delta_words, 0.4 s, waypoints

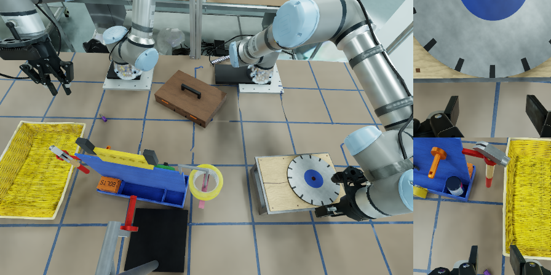R -445 499 435, 4 94 -34, -100 0 -10, 39. L 440 661 93, 0 100 0, 100 0 9, 76. Camera 813, 5 87 49, 100 -5 0

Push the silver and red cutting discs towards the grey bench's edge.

R right 0 tipaway 0 close 1 L right 1 down 23 away 4 ccw 1 open 1
